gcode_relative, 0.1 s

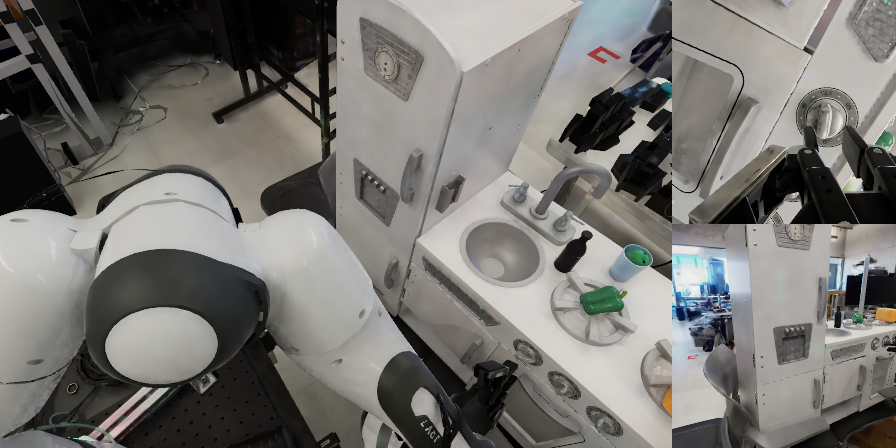R 684 -199 221, 96 15 -24, 14 49 86, 26. Camera 299 -251 987, 31 51 -80, 86 -52 0

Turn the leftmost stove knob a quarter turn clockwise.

G91 G1 X0.0 Y0.0 Z0.0 A0.0 B0.0 C0.0 S26.2
